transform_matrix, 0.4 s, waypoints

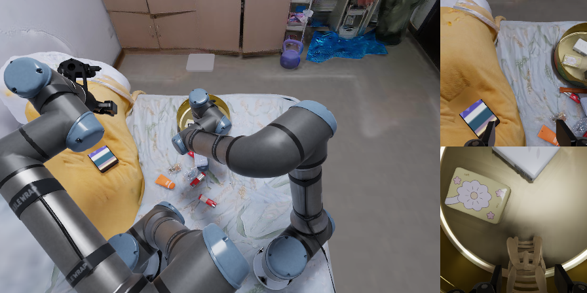R 577 29 89, 19 -2 -98, 9 -100 4, 57. L 372 323 467, 48 3 -88, 4 -100 -1, 65. Camera -133 -48 1048, 55 0 -83, 1 -100 0
right matrix: 0.977 0.090 0.192 0.577 0.095 -0.995 -0.019 0.029 0.189 0.036 -0.981 0.089; gripper: 0.057
left matrix: 0.877 0.042 0.479 0.372 0.030 -0.999 0.032 0.323 0.480 -0.013 -0.877 0.467; gripper: 0.065

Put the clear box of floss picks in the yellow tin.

right matrix: 0.977 0.090 0.192 0.580 0.095 -0.995 -0.018 0.031 0.190 0.036 -0.981 0.155; gripper: 0.058
left matrix: 0.877 0.042 0.479 0.372 0.030 -0.999 0.032 0.323 0.480 -0.014 -0.877 0.467
